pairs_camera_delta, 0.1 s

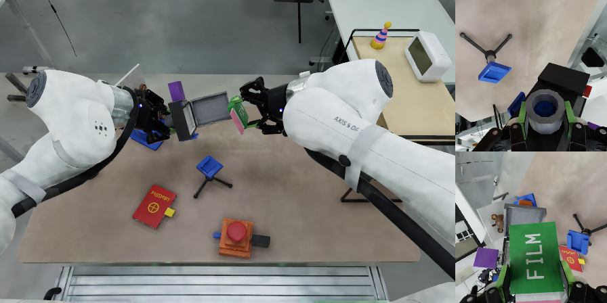R 39 -100 732, -65 7 76, 48 81 34, 68. L -150 -80 778, 51 8 85, -18 -96 20, 47. Camera 879, 2 -53 -85

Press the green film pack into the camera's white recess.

R: position x=-21 y=-1 z=+3 rotation rx=-0.9 ry=-2.0 rz=+3.1 grip=-40 | L: position x=+0 y=+0 z=+0 grip=-40
